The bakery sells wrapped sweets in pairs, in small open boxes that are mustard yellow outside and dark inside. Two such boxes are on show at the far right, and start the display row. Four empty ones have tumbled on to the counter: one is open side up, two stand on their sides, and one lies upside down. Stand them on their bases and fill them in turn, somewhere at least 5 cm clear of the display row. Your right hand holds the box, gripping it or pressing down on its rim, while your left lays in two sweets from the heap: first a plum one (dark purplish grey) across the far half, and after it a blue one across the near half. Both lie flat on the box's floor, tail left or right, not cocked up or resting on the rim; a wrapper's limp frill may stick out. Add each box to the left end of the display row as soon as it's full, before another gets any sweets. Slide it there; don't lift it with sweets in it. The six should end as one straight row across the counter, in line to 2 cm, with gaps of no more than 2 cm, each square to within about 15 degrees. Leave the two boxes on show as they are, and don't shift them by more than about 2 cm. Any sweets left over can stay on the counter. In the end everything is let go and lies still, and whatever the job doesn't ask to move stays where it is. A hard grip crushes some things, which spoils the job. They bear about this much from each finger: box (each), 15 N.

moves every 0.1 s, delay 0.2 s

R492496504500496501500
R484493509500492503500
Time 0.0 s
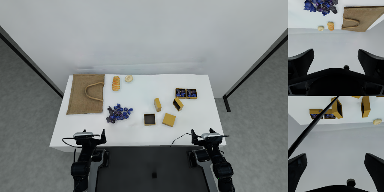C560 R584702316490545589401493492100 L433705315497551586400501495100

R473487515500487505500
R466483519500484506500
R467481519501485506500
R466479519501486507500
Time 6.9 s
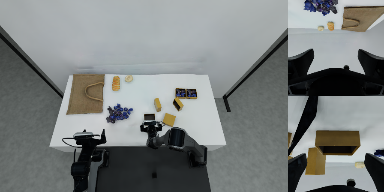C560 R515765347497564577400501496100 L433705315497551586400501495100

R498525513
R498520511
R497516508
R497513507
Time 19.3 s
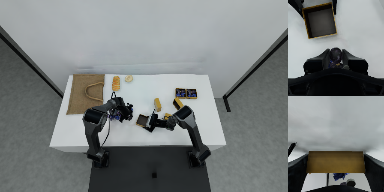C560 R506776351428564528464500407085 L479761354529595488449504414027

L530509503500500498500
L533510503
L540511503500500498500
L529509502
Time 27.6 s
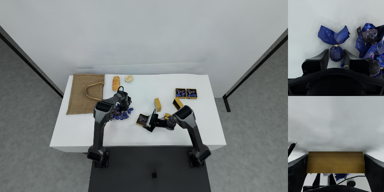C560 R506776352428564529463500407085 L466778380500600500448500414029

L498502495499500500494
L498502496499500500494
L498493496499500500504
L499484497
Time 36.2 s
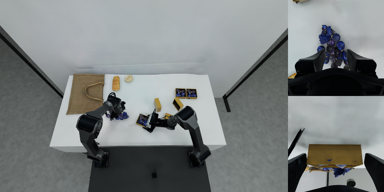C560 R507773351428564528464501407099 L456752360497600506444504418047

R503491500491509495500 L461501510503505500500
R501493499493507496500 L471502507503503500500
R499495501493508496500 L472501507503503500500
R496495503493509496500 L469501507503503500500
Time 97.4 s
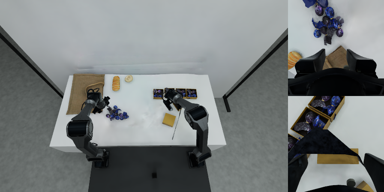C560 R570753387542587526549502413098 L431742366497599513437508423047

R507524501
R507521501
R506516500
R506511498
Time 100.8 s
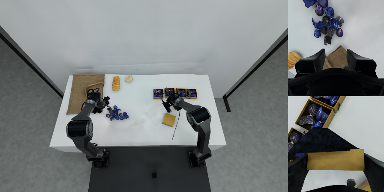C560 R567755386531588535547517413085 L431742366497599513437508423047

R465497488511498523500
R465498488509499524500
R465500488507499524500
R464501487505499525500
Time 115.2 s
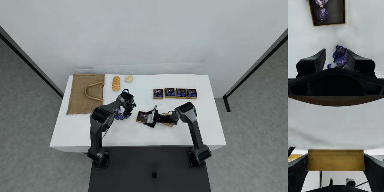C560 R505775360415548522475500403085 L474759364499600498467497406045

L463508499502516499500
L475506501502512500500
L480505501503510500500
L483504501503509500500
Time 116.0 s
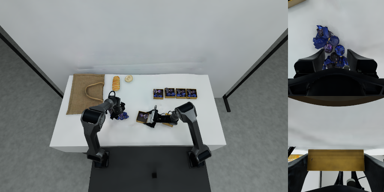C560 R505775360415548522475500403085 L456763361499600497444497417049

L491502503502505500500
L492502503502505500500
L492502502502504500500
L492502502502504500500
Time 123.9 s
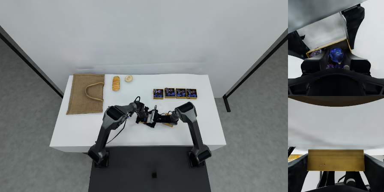C560 R505775360415548522475500403085 L504777358517599496443506418033

L498491500
L498480501
L489461501501502501500
L481444503502504502500
L470442503503506503500
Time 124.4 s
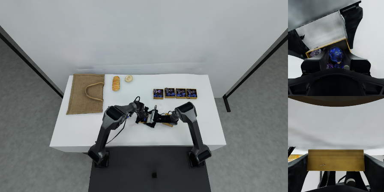C560 R505775360415548522475500403085 L503776358517598495443505418033

L463448502503508505500
L466462500503507505500
L473472499502506504500
L484483498502504503500
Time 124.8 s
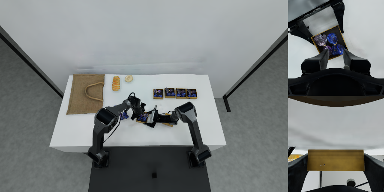C560 R505775360415548522475500403085 L495758358514599497438506422033

L492490499
L496493500
L498494501
L498494501
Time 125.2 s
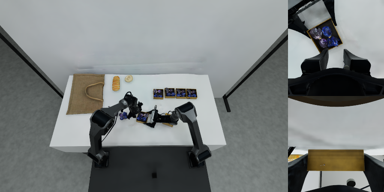C560 R505775360415548522475500403085 L490754358511599497435505424033

L498493501
L499494501
L500496501
L500498501
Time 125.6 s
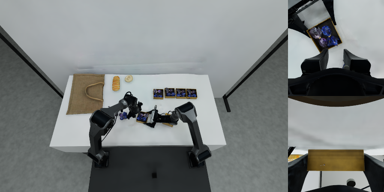C560 R505775360415548522475500403085 L489754358511599498435505424033

L501499501
L501499501
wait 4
R500500500500500500515 L491497503501500500505
R500500500500500500515 L482495506502500501505
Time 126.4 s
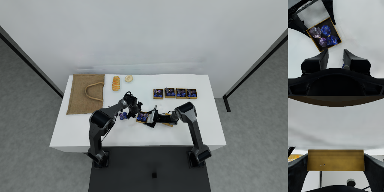C560 R505775360415548522475500403085 L489753358510599498434505425033

R498494501501500502508 L469493508503500502513
R496491502502499503500 L459494508503499504511
R496492502502499503500 L457495507503500504505
R496485502502500503500 L456495507503500504500
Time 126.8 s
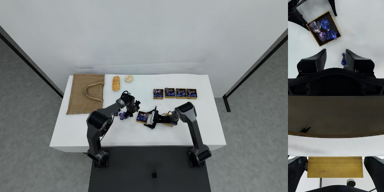C560 R507778359417551522475500403099 L485751360510599500435507425042

R497478502 L456495506503501504500
R497472502 L456494506504500505500
R494472503499502500500 L456494506504500505500
R492475502496503496500 L456494506504500504500
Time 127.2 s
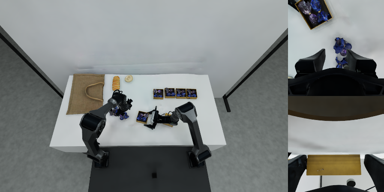C560 R507776358417551522475499403099 L469747362506600505435507424047

R491479501494505494500 L456494507504501504500
R492483500493507493500 L456494507504501504500
R493487500493508493500 L456494506504501504500
R494489501493509494500 L459494505504501504500
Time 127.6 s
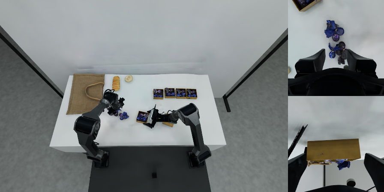C560 R506771358421558522470496405099 L455744364501600509435507424047

R494490503496507497500 L472497503503501503500
R493489504495510496500 L486500502
R492488505494513494500 L495502500
R490486505493517493500 L498503500
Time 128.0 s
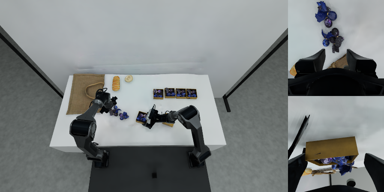C560 R506771357429566522463491408099 L443742366497599513435508425047

R489485506493519493500 L498503499
R489485507493521494500 L498503500
R489485507494522494500 L498502500
R489484506495522495500 L499502500
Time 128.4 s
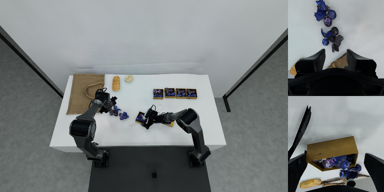C560 R505771355443578526446488417099 L443742366497599513434508425047

R489484506496523496500
R489484506497523497500
R489484505498524498500
R488484505499524498500
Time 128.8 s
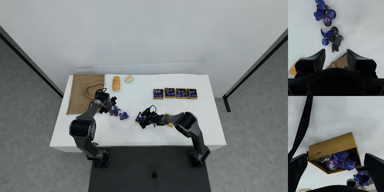C560 R504771355460586532426490433099 L442742366497599513434508425047

R488484505500524499500
R488485505501523498500
R490488504500524499500
R492491503500525499500
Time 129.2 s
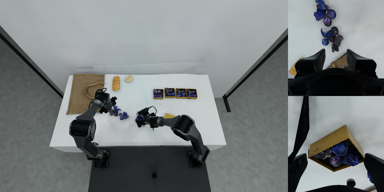C560 R502768355474588539411494454099 L442742366497599513434508425047

R493492502500525499500
R492491502501525500500
R492490501502525500500
R492490499502525500500
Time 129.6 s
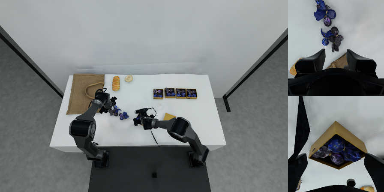C560 R501767355489589544402498480099 L442742366497599513434508425047

R493490497503525501500
R493490496503524501500
R493490495504523501500
R494491497503517501500
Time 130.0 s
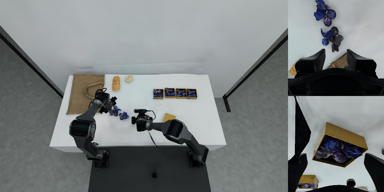C560 R500766354504588547400501507099 L442742366497599513434508425047

R495492498502510502500
R495493500501504502500
R495494502501502502500
R494494502
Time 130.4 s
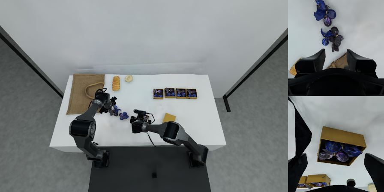C560 R500766352513587548403502523099 L442742366497599513434508425047

R494493502501501503500
R495494502
R497496501
R497496501
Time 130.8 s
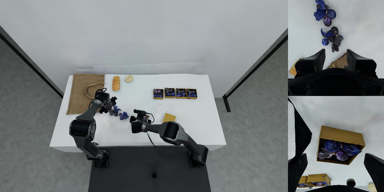C560 R499765352513587548403502524099 L442742366497599513434508425047

R498497501
R498497501
R498497500
R498498500
hold
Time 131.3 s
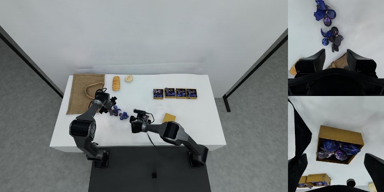C560 R499765353513587549403501524099 L442742366497599513434508425047

hold
hold
R498500500500503500500
R497500500499506501500
R496501499497511501500
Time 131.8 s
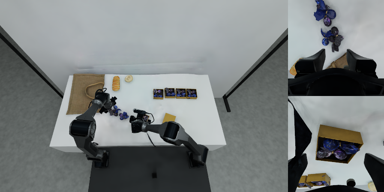C560 R498764353512587549403500524099 L442742366497599513434508425047

R497506498495515500500
R497514495493518499500
R498519494492519499500
R503528497494513498500
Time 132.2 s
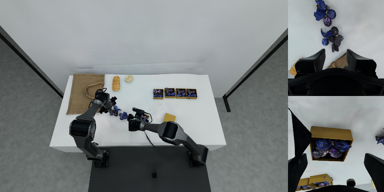C560 R494763353513588545407496535099 L442742366497599513434508425047

R507534501496508498500
R509533503498504497500
R507528504499502498500
R505520503
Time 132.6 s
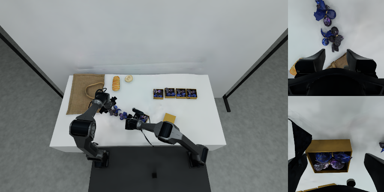C560 R493769351519590538412498547099 L442742366497599513434508425047

R507519503
R507519503499501498484
R507519503499501498484
R505519503499501499491
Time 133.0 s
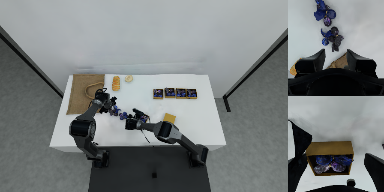C560 R494770352520590538413499549095 L442742366497599513434508425047

R505515502
R504510500
R503507498
R505506508499498498500
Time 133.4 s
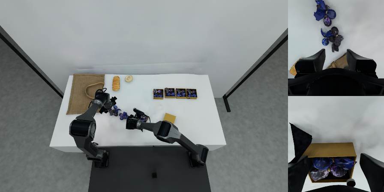C560 R494773353520591538413498549083 L442742366497599513434508425047

R507505517499496498500
R509504530500494499500
R511502539500492499500
R510496545501490499500
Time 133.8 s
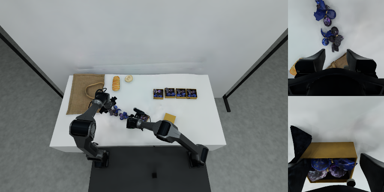C560 R495776355519591537412499548083 L442742366497599513434508425047

R509492549502489499500
R507492540502490499500
R507492540502489499500
R507492542502488499500
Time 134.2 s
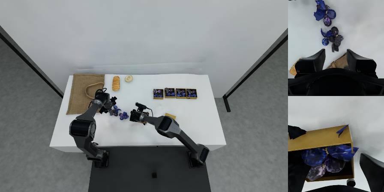C560 R498777368517591538409500541083 L442742366497599513434508425047

R506492537502489500500
R508491540502488500500
R509491542502486500500
R507491536502487500500
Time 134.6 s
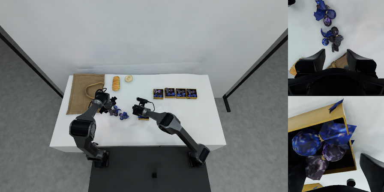C560 R501777378514591539405500532083 L442742366497599513434508425047

R509491537502485500500
R509492539501483500500
R506492532501486500500
R507491532502490500500
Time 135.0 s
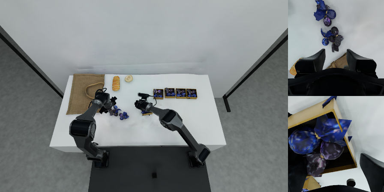C560 R504777391507591541401501517083 L442742366497599513434508425047

R507491530502493500500
R506491529502493500500
R505492523501495500500
R505491519
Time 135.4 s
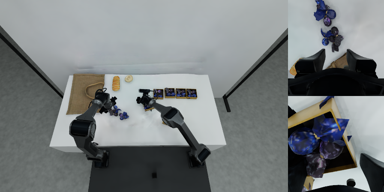C560 R507777400503591542400500506083 L442742366497599513434508425047

R505492516
R505492514
R506492513
R506491512
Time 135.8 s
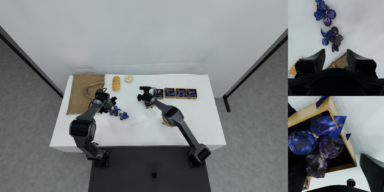C560 R508777406501591542400500503083 L442742366497599513434508425047

R505492512
R506492512
R506491511
R505492508
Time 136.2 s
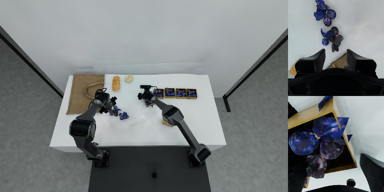C560 R509777409501591542400500503083 L442742366497599513434508425047

R503492506
R502492504
R502492503
R502492503
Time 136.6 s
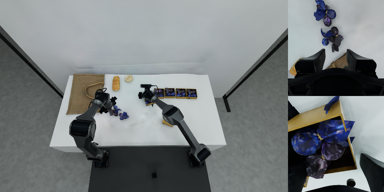C560 R509777411501591542400500503083 L442742366497599513434508425047

R502492503
R502492503
R501493503
R500493502
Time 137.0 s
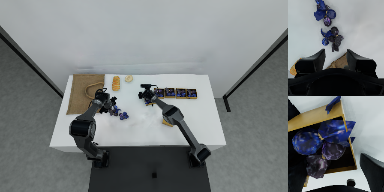C560 R510777411501591542400500502083 L442742366497599513434508425047

R499494502
R499495501
R499496501
R499497501
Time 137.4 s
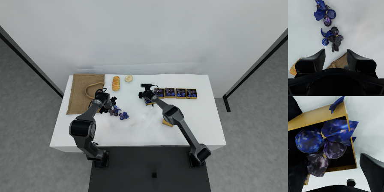C560 R510777411502591542400501503083 L442742366497599513434508425047

R499500500
hold
hold
R499501500500500500508
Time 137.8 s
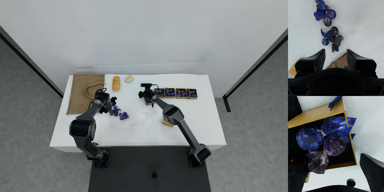C560 R510776412501591542400500503083 L442742366497599513434508425047

R499500500500500500508
hold
hold
R500502499
hold
